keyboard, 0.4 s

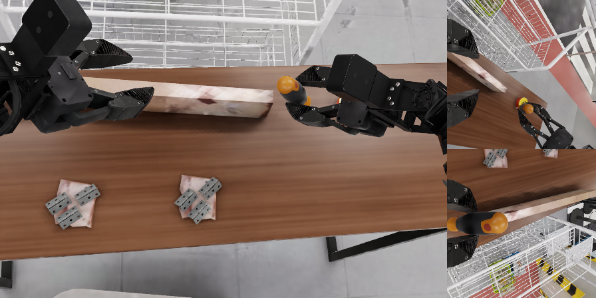R 213 715 329, -50 77 40, 28 -29 91, 31. L -30 612 296, 64 63 45, 57 1 -82, 48. Camera 976, 13 94 31, 99 -14 0

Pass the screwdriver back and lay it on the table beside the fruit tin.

R> d64 f35 s17 q14 l20 x16 L> a1 w1 z2
